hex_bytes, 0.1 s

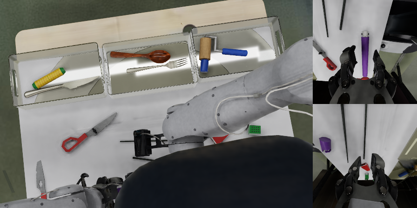R 63 1051 75, 0 100 0, -9 0 100, 28. L -108 1051 -83, 30 95 8, 25 0 -97, 48. Camera 1117, 0 99 16, 100 0 0

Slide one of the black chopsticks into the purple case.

8177E781880180084AC3B80080080080080080097F
